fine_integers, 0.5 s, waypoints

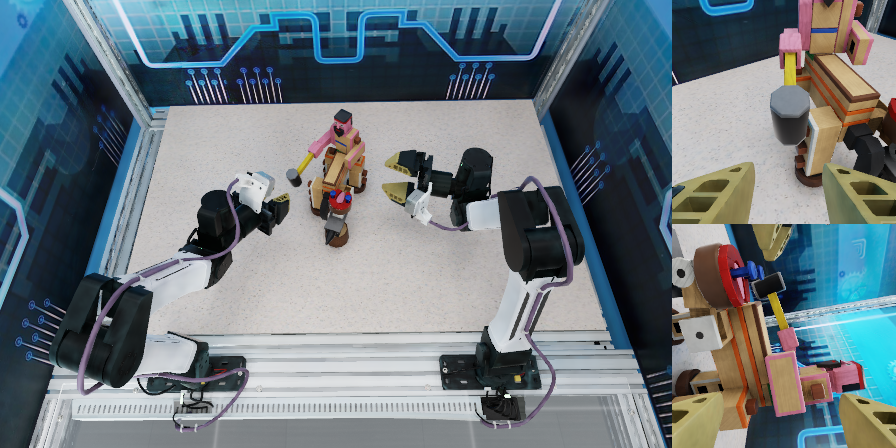R 387 -107 172, 22 98 -1, 18 -3 98, 64. L 354 138 160, 79 -55 -28, -57 -82 1, 37. Camera -165 -2 933, 49 1 -87, -1 -100 -2
38655,-10710,17185,4478,21706,21921,6445,35429,13786,15981,21524,-6681,16199,3723

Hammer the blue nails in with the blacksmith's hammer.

38796,-10975,16328,4671,22144,22028,6424,36115,13240,17968,20818,-6760,16550,3806
